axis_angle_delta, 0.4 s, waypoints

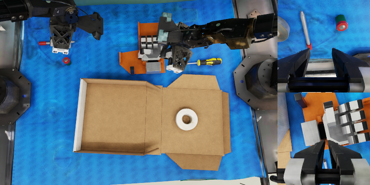R 103 -108 74, 10 51 -86, 97 -22 -2, 4. L 167 244 88, -6 41 -91, -100 -2 6, 35. Camera -170 -7 771, 20 -1 -98, -6 -100 0

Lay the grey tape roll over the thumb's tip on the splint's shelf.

right position: 1.7 0.3 0.6; rotation: -0.19 -0.12 -0.97 6.2; gripper: 0.3
left position: 4.5 0.7 0.5; rotation: -1.00 -0.03 0.03 15.7; gripper: 3.6
